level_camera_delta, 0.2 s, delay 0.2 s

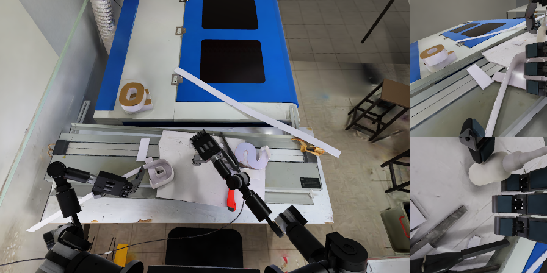R -35 1212 536, 0 100 0, -9 0 -100, 27, tips -111 -66 130, -107 -110 130, -73 -115 127, -51 -134 119. L -423 1160 398, -14 51 85, 98 -6 20, 100, tips -112 46 142, -149 160 135, -123 181 135, -96 199 127. Camera 1273, 1 88 47, 100 -1 0

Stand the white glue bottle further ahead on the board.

R498502524500500500498t500500500i500500500m501501500r500500500 L499507504484470490493t500502499i505494502m505494502r505494502
